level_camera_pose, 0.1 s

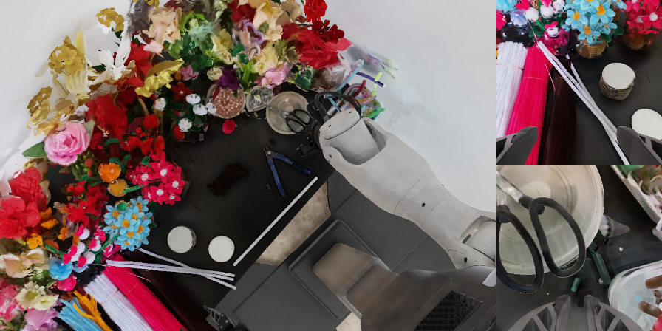R 160 1224 162, -13 97 20, 83 -1 55, 14. L -104 1105 -239, -48 72 51, 73 0 68, 61. Camera 1269, 0 100 7, 100 0 0
R540806290487597520583499555014 L474776190452572551573500568061

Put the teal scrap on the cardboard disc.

R539806291487597520584500555013 L474776190453572551573500568062
